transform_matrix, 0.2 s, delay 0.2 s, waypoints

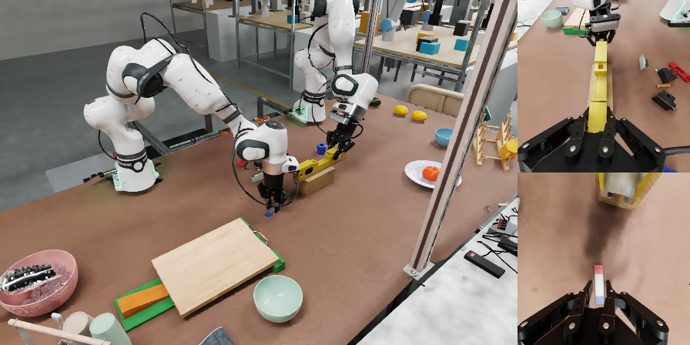R 477 -179 14, 0 0 -100, 95 30 0, 32. L 463 154 118, 1 -57 -82, -100 -1 -1, 33. Camera 1270 -850 857, -67 51 -55, 61 79 -1
right matrix: -0.297 0.955 -0.001 0.477 0.955 0.297 -0.001 -0.179 -0.001 -0.001 -1.000 0.014; gripper: 0.032
left matrix: 0.005 -1.000 0.011 0.463 -0.821 -0.010 -0.571 0.154 0.571 -0.006 -0.821 0.118; gripper: 0.033

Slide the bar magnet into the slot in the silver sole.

right matrix: -0.305 0.952 0.003 0.477 0.952 0.305 0.007 -0.179 0.006 0.005 -1.000 0.014; gripper: 0.000
left matrix: 0.001 -1.000 0.009 0.463 -0.821 -0.006 -0.571 0.154 0.571 -0.007 -0.821 0.118; gripper: 0.000
